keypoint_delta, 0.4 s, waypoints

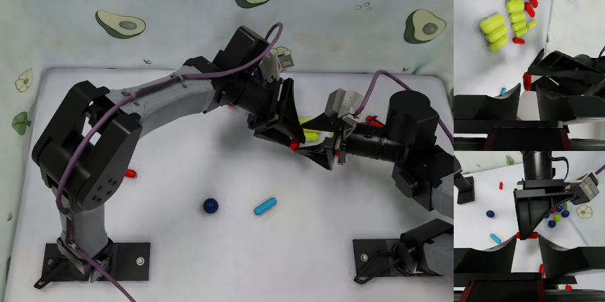R 149 701 273, -90 31 31, 33 0 94, 51. L 132 706 276, 83 52 -21, 51 -85 -9, 35. Camera 819, 0 94 33, 100 0 0

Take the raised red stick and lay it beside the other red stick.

R500500500514501538487500461 L503501500502501506496507505
